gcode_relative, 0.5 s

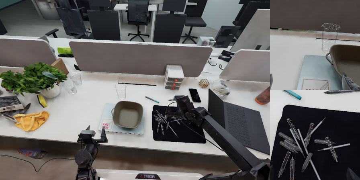R 367 -176 184, 57 3 -82, 6 -100 0, 86. L 251 309 165, 100 0 -4, 0 -100 7, 86. Camera -43 72 859, 66 2 -75, 4 -100 1

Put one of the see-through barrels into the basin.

T1 G91 G1 X30.6 Y22.6 Z-1.8 A-0.9 B12.0 C-1.7 S86.4
